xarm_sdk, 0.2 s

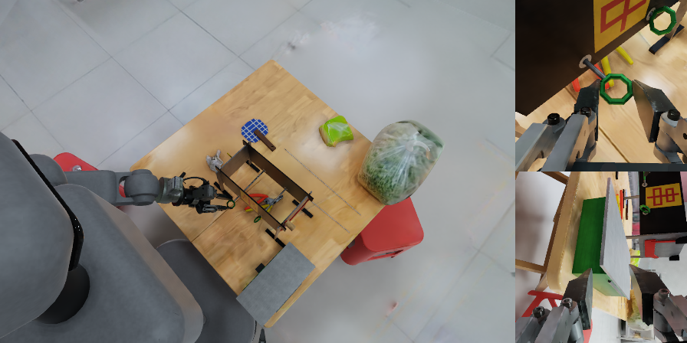R 115 -256 60, 70 67 -26, 19 18 97, 35. L 306 105 97, 60 -52 -61, -65 -76 1, 29. Camera 171 -177 1111, 26 28 -93, 73 -68 0
right.set_servo_cartesian([115.4, -256.2, 60.3, 104.9, -0.1, 133.9])
right.set_gripper_position(336)
left.set_servo_cartesian([306.1, 104.9, 96.7, 179.2, -52.4, -40.2])
left.set_gripper_position(275)

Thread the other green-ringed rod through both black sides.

right.set_servo_cartesian([115.4, -256.1, 60.2, 104.9, -0.1, 133.8])
right.set_gripper_position(345)
left.set_servo_cartesian([312.2, 105.2, 98.1, 179.5, -52.6, -40.6])
left.set_gripper_position(0)
